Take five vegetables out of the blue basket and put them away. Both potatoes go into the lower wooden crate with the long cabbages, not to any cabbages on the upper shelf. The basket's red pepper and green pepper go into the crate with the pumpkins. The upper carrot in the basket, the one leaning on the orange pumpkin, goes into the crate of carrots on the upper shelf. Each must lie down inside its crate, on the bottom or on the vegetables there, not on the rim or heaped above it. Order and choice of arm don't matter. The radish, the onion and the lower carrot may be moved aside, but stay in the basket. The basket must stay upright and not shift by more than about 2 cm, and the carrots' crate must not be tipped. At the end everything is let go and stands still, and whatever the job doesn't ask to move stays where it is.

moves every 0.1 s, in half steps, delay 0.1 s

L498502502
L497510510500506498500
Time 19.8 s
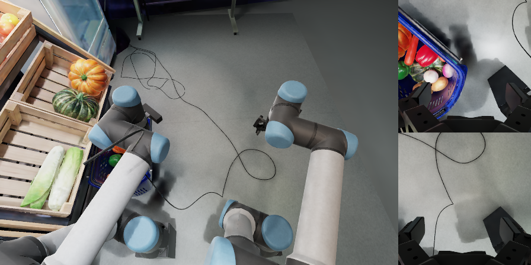C558 R565687356501600504576501435085 L438690352498600500574501433085

L491522521502512496500
L482536533504518494500
L475554544505526492500
L464570555505534492500
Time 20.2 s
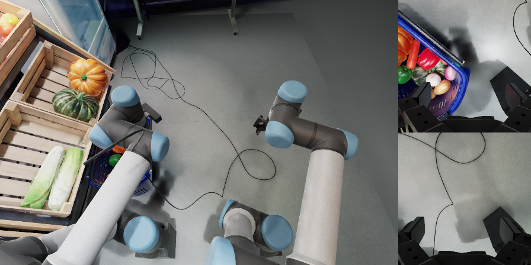C558 R565687356501600504576501435085 L436692355500600501571501429085

L452584562507540489500
L441594564511546491500
L428602563513550491500
L416608560515552491500
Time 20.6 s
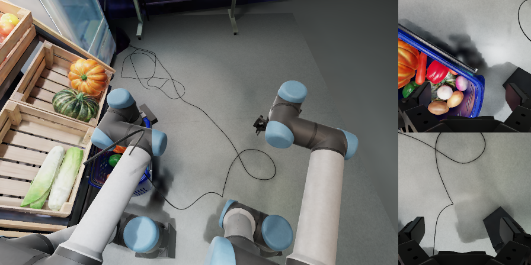C558 R565687356501600504576501435085 L430702363504600505558502418085

L408612553518554493500
L401612543520554495500
L398610533520552497500
L397604524520550499500
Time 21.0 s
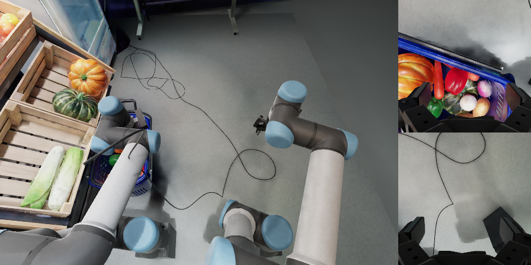C558 R565687356501600504576501435085 L419714370509599512538508408085

L403598513520548501500
L410588505518544503500
L422576498516538503500
L435562495514530503500
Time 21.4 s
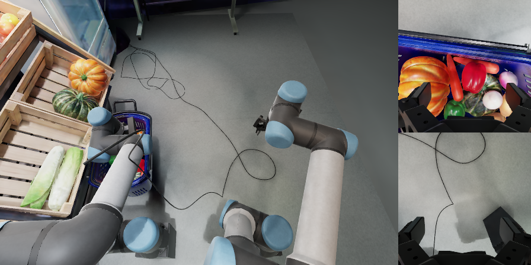C558 R565687356501600504576501435085 L407725373511598519519516403085

L453546491510522503500
L471532492506514502500
L483522493502508500500
L494514494
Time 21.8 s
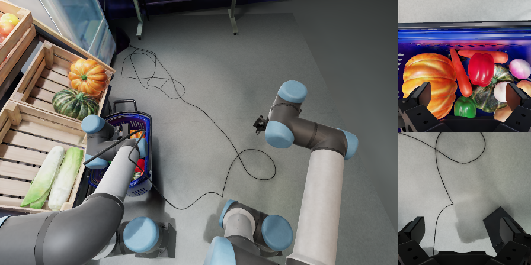C558 R565687356501600504576501435085 L402729373511597522511521403085

L498510494
L502508494
L502508494
L502506496
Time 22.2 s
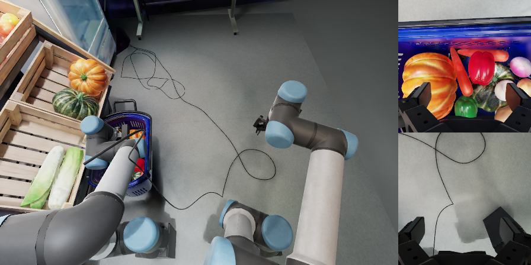C558 R565687356501600504576501435085 L401730372511597522510521403085

L502506496
L502504498
hold
hold
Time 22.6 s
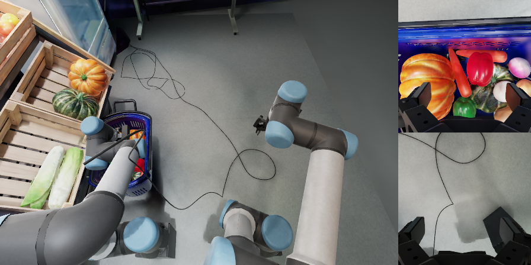C558 R565687356501600504576501435085 L402731372512597521510520403085

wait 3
L498508504
L495538512
L491584521
L488632525
L485674521
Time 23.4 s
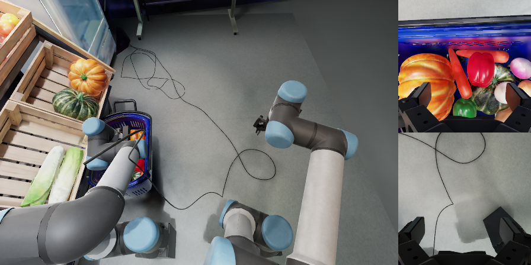C558 R565687356501600504576501435085 L401737374512597522510520403085

L485702509
L485712493
L488702477
L492676467
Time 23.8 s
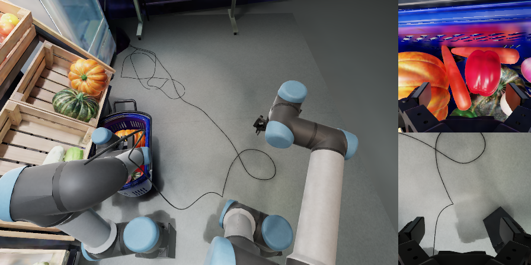C558 R565687356501600504576501435085 L399761375512597522510520403085

L496634466
L496588474
L499550484
L499526490
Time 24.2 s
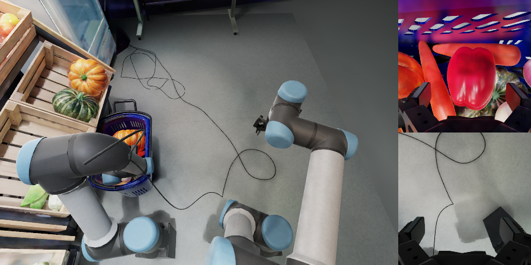C558 R565687356501600504576501435085 L399776371512597522510520403085

L500512496
L500506498
hold
hold
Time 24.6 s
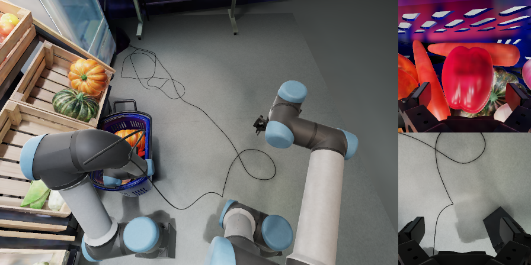C558 R565687356501600504576501435085 L399778371512597522510520403085

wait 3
L500510502
L502522506
L505534508
L505540512
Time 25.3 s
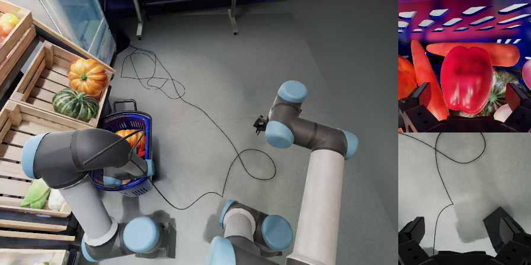C558 R565687356501600504576501435085 L399780371512597521510520403085

L507544514
L505538516
L507538516
L507540516
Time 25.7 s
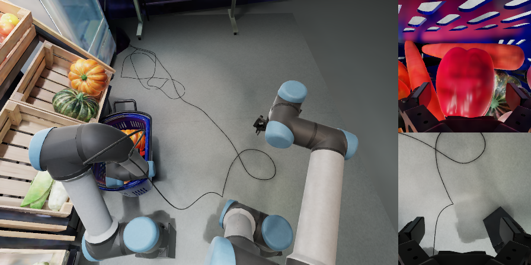C558 R565687356501600504576501435085 L399785372512597521510520403085

L507542516
L505540516
L505530514502500502460
L503520512502500502460
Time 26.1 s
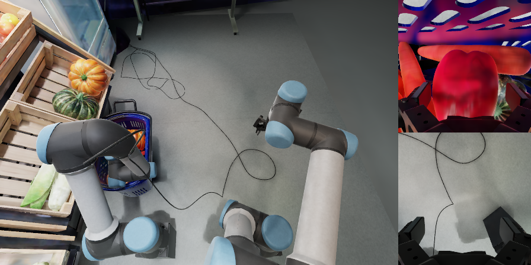C558 R565687356501600504576501435085 L400790373512597521510520403085

L501510508502500502460
L501504508
L498496502500500502460
L498498502500500502460
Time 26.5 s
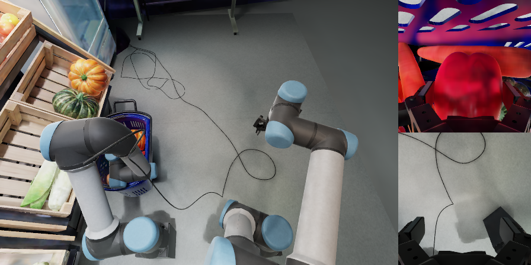C558 R565687356501600504576501435085 L400790373512597522510521403074

L498498502500500502460
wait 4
L498486498
L496476494
L493464492
L493456490
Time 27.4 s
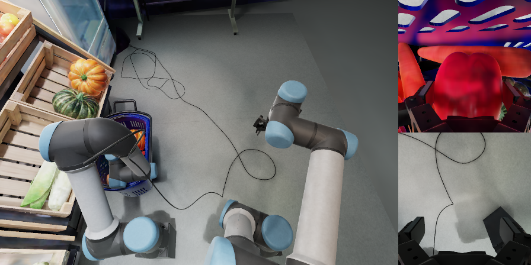C558 R565687356501600504576501435085 L400789373512597522510521403074

L491452489
L491460491
L491460487
L491460485
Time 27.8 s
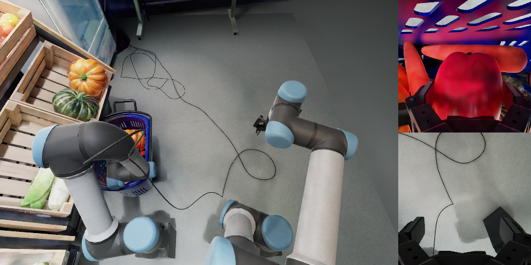C558 R565687356501600504576501435085 L400784372512597522510521403074

L491458483
L490456479
L490454479
L490454477
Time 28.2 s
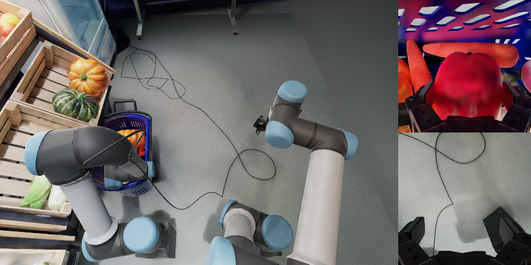C558 R565687356501600504576501435085 L399779369512597522510521403074

L493462482
L495472488
L498482494
L498490496
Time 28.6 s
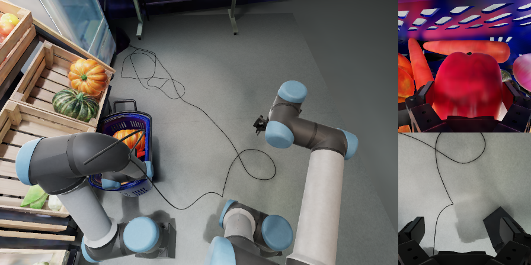C558 R565687356501600504576501435085 L398776367512597522510521403074

L498494498
L498496500
hold
hold
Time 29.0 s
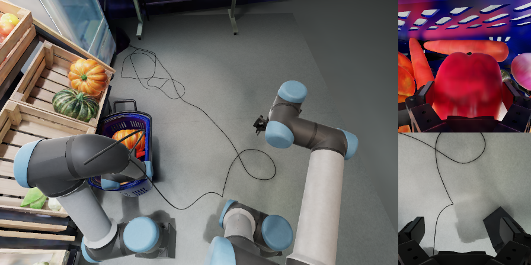C558 R565687356501600504576501435085 L398775367512597522510521403074

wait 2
L496494506
L490476523500500504490
L479448546503502510490
L465408573507504516490
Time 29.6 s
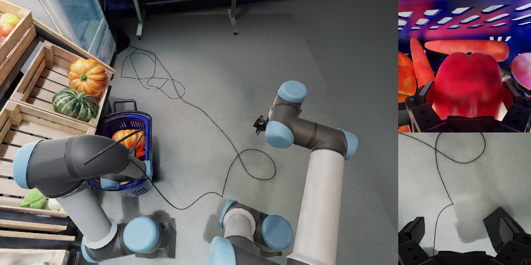C558 R565687356501600504576501435085 L397773368511597522510521403074

L453366594510504521490
L446320608512506527490
L440274609512506531490
L454312584510504525490
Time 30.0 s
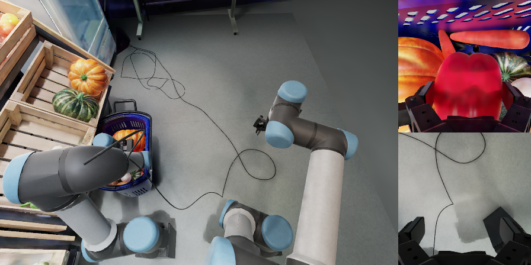C558 R565687356501600504576501435085 L392757379503597526506525403074

L453284572512504527490
L456258555512504529490
L465304539510502523490
L466276525510502525490
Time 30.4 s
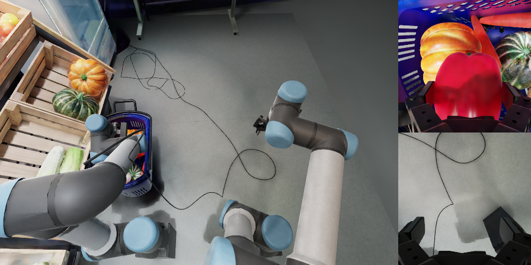C558 R565687356501600504576501435085 L386731388493595530501530405074

L466262506512502525490
L469246488512502527490
L477298486510502521490
L480310473507502520490
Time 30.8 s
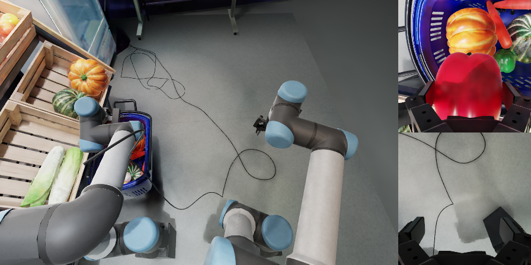C558 R565687356501600504576501435085 L382703388484593534497534406074

L484338471507502518490
L486370473505502514490
L491408481505500510490
L495444488502500506490
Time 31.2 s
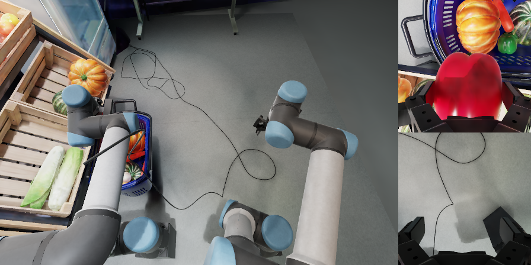C558 R565687356501600504576501435085 L380686385478591537495536407074

L498468494
L498484498
L498490500
L498494502
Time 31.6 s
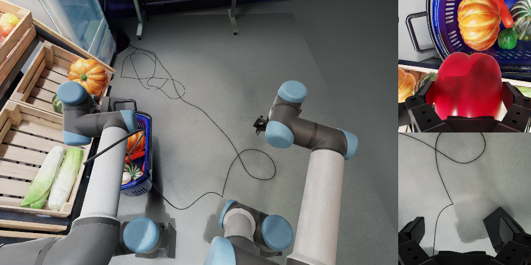C558 R565687356501600504576501435085 L380683384477590537494537407074

L500494502
L500496502
hold
hold
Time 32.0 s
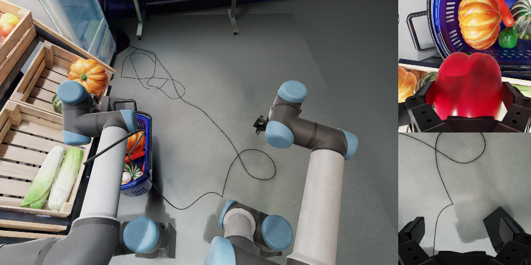C558 R565687356501600504576501435085 L380682384477590537494537407074

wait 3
L496500506
L487492521500500502490
L473482546498500504490
L455472573496502506490
L433464605495502510490
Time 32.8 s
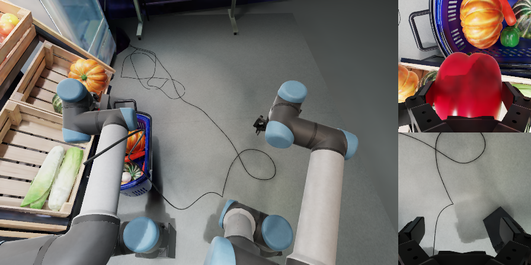C558 R565687356501600504576501435085 L378680388476590537494537407074

L411460633493502513490
L389462658493502515490
L369470678491502517490
L350482691489502517490
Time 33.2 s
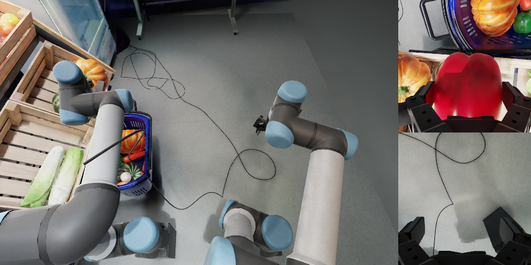C558 R565687356501600504576501435085 L368674404472589535491534406074

L332500697487502519490
L365508650491502515490
L354524649489502515490
L342542646489502515490
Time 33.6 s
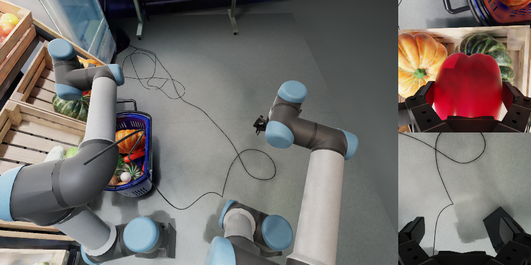C558 R565687356501600504576501435085 L350673426466588532487530405074

L322560649487502515490
L308578648485502515490
L303594637485502515490
L306606618485500515490
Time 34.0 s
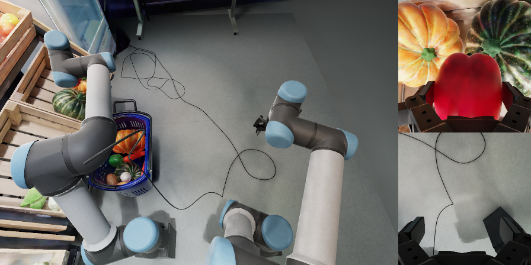C558 R565687356501600504576501435085 L330679444460587528485524404074

L319612597485500515490
L335612576487500513490
L358606556487500511490
L382592539489500509490
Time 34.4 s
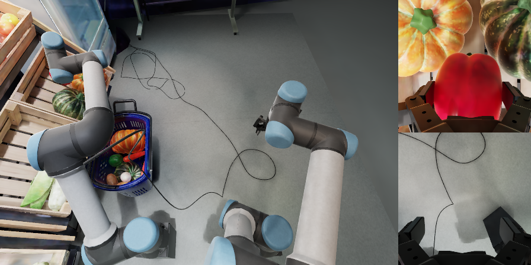C558 R565687356501600504576501435085 L309691456455586524483518403074

L414572524492500505490
L443550512494500502490
L464534505
L480522501
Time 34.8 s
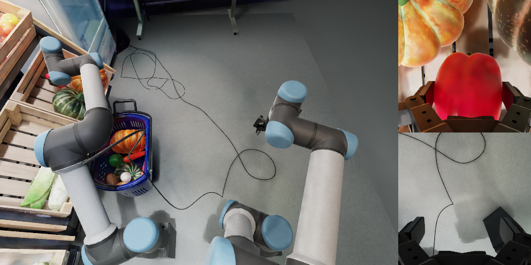C558 R565687356501600504576501435085 L300698459453586522482515403074

L488516499
L492514497
L494512496
L496508496
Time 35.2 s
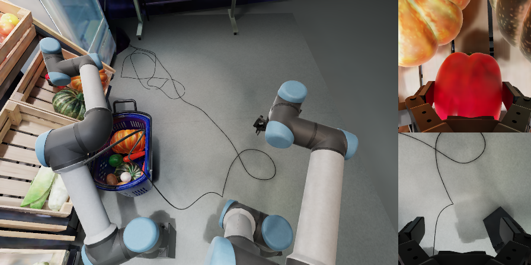C558 R565687356501600504576501435085 L299700459453586521482514403074

L498504498
hold
hold
hold
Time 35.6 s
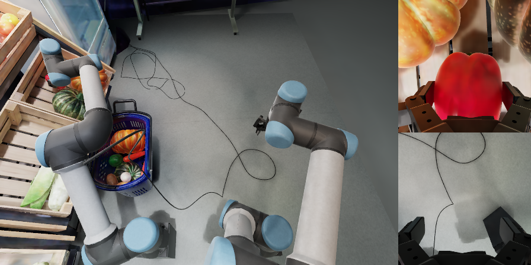C558 R565687356501600504576501435085 L298700459453586521483514403074

hold
L498510500
L494522500
L490532501
L486542501
L486546501
L484548501
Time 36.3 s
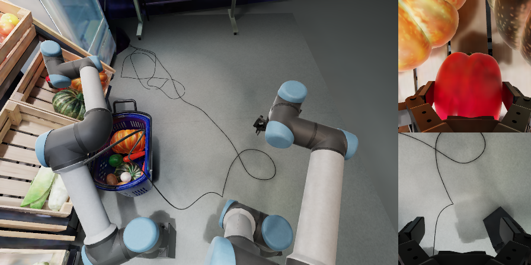C558 R565687356501600504576501435085 L297704459453586521483514403074

L486546501
L488538501
L492528501500500500514
L496518500500500500511
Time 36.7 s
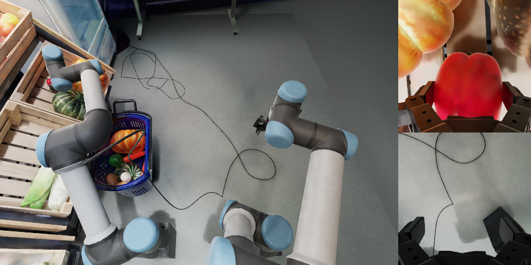C558 R565687356501600504576501435085 L295709459453586520483514402074

L498512500500500500511
L500508500500500500511
L500506500500500500508
hold
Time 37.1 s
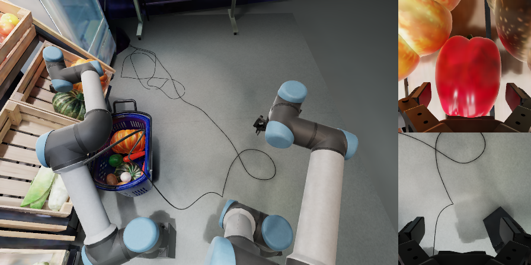C558 R565687356501600504576501435085 L295710459453586521483514402085

hold
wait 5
L504488500
L508476501
L514464501
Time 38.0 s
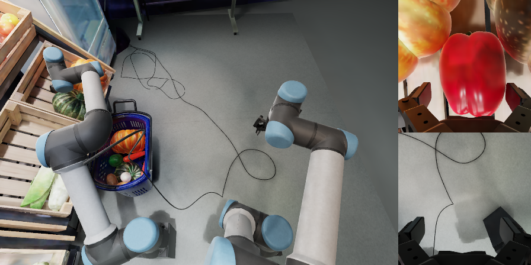C558 R565687356501600504576501435085 L295710459453586520483514402085

L516454501
L520444503
L520438503
L520434503
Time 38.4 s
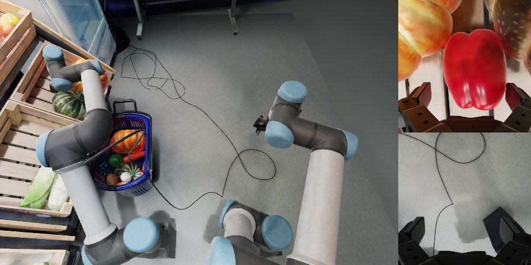C558 R565687356501600504576501435085 L297707459453586520483513402085

L518444503
L514454503
L510464503
L508472503
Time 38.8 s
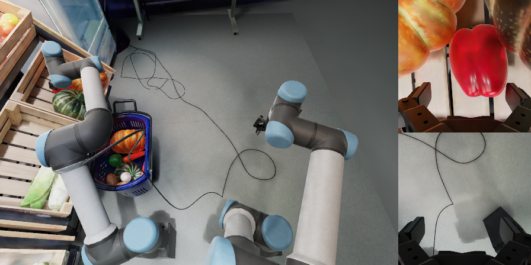C558 R565687356501600504576501435085 L298703459453586519483513402085

L506474504
L504476502
L504478502
L502484502
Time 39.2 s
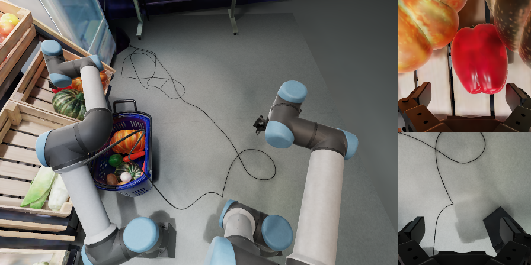C558 R565687356501600504576501435085 L299701459453586520483513402085

L502490502
hold
hold
L500504500
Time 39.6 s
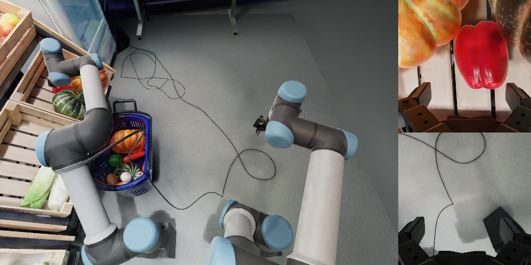C558 R565687356501600504576501435085 L299699459453586521483514403085

L498506498
L498506498
L498506498
L498506498
L500506498
L500506498
L500504500
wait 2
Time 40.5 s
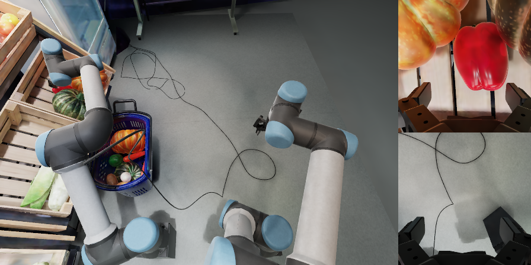C558 R565687356501600504576501435085 L299700459453586520483514402085

hold
L506494500
L526482496502500498500
L556466492504500498500
L593444483506500498500
L630428470510502495500
L665414454512502495500
